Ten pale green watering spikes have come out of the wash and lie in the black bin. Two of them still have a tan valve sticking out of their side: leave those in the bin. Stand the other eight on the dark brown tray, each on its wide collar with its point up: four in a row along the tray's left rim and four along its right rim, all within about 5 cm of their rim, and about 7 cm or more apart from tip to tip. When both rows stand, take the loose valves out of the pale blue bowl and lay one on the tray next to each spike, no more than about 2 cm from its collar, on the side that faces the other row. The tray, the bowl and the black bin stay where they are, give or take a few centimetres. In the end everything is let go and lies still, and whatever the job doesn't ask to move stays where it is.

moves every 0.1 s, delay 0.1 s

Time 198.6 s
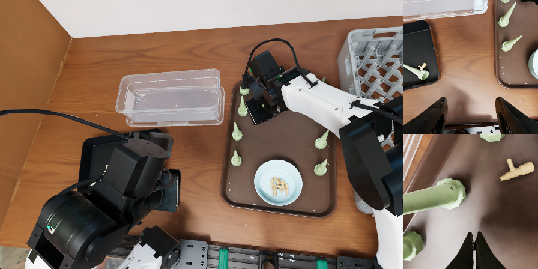C566 R509689339474594521589514544002 L460632282511587549598498481043

R500492505
R499494503
R500497500
R500498500
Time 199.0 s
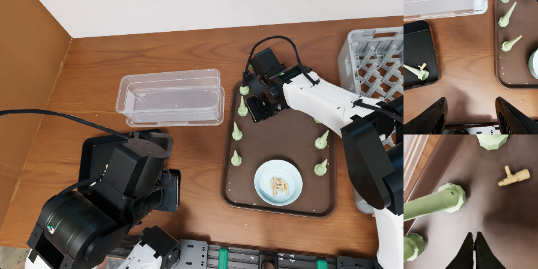C566 R509688340473594522588515544002 L460632282511587549598498481043

R500498500
R500498500
R500498500
R500498500
R500498500
R500498500
R500498500
R500498500
R500498500
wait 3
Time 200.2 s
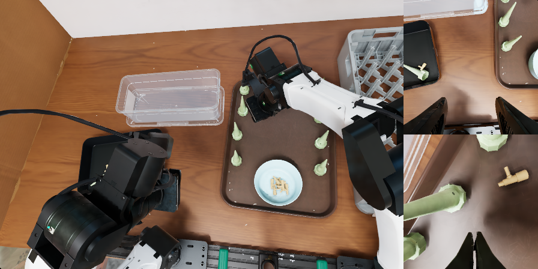C566 R509688341473594522588515544002 L460632282511587549598498481043

hold
R501499502499505501516
R502499504498509502516
R505496509495520505509
